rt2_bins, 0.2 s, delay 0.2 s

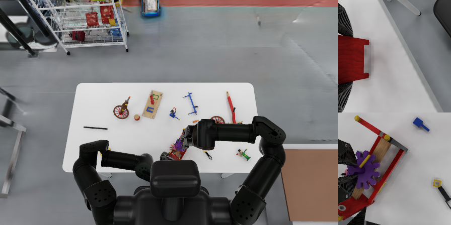R 339 -55 104, -2 25 -97, -100 -8 0, 16. L 274 -15 37, 43 -25 -87, 50 86 0, 74. Camera 29 1 1346, 37 1 -93, 1 -100 -1

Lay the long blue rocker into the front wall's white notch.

0 127 128 128 127 129 128 170 128 128 128 128 128 128 166
